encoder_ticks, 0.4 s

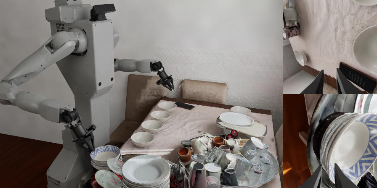R joints 38 -47 -17 118 42 2 49, 391 -439 142, 54 12 -84, 82 16 55, 19. L joints -41 29 34 -124 -48 -8 55, 360 494 201, 65 0 -76, -76 2 -65, 20. Camera 1336 -1410 935, -52 78 -34, 84 55 0
2485,1508,1857,3391,2527,2066,2604,19,1583,2373,2434,631,1501,1959,2672,20

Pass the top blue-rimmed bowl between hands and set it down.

2480,1507,1861,3387,2527,2066,2603,0,1583,2373,2434,631,1501,1959,2672,20
